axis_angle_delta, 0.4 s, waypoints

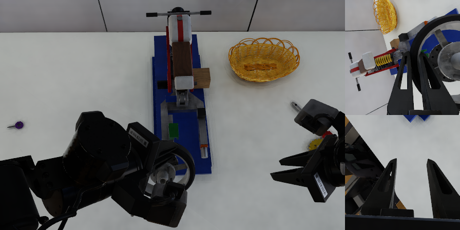R 192 -168 182, 18 61 -77, 71 -62 -33, 38. L 205 20 222, 48 -65 -59, -59 26 -77, 13. Camera 37 12 684, 45 1 -89, 2 -100 0

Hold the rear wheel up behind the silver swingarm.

right position: -0.7 0.7 1.2; rotation: 0.43 0.13 0.89 26.6
left position: 0.2 -2.6 0.0; rotation: -0.21 -0.90 -0.38 7.4; gripper: 0.0
